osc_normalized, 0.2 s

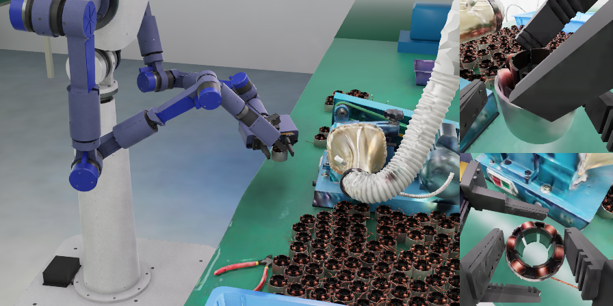R 515 -124 160, 60 37 -71, 53 -85 0, 40. L 517 -116 131, 41 -89 -21, -91 -42 -1, 60. Base. Camera 668 -1733 842, -16 90 -40, 98 17 0

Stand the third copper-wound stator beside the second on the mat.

[0.004, -0.004, 0.002, -0.001, -0.004, -0.003, 1.00, -0.004, -0.019, 0.011, 0.000, 0.001, -0.006, 0.55, 0.000, 0.000, 0.000]
